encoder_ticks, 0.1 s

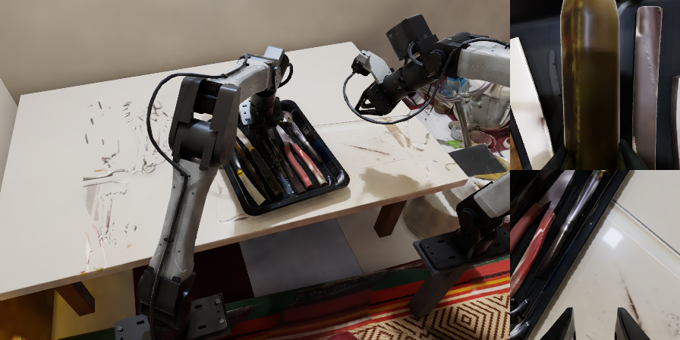R joints 17 75 60 -40 -12 -16, 316 -189 176, 48 35 -80, 59 -81 0, 24. L joints -38 134 115 -53 -10 -32, 437 24 60, 34 -4 -94, -7 -100 1, 24. Camera -296 232 743, 64 -17 -75, -27 -96 -1
2238,2899,2729,1592,1916,1870,24,1620,3572,3352,1443,1930,1687,24

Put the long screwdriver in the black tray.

2238,2899,2729,1592,1916,1870,24,1618,3586,3330,1468,1930,1684,6
